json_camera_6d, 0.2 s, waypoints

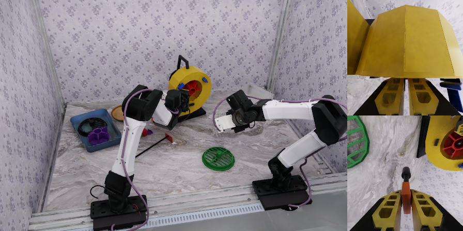R 250 23 1335, -12 11 99, -32 -94 6, 13. L 61 -104 1457, 35 -53 77, 0 -82 -57, 4. Camera 941, 0 -81 -58
{"right": {"position": [0.250, 0.023, 1.335], "rotation": [-0.939, 0.309, -0.153, -0.322, -0.945, 0.065], "gripper": 0.013}, "left": {"position": [0.061, -0.104, 1.457], "rotation": [-0.936, -0.202, 0.287, 0.003, -0.822, -0.570], "gripper": 0.004}}

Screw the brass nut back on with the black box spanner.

{"right": {"position": [0.220, -0.014, 1.335], "rotation": [-0.919, 0.364, -0.153, -0.320, -0.913, -0.252], "gripper": 0.000}, "left": {"position": [0.060, -0.102, 1.456], "rotation": [-0.939, -0.191, 0.285, -0.005, -0.823, -0.568], "gripper": 0.000}}
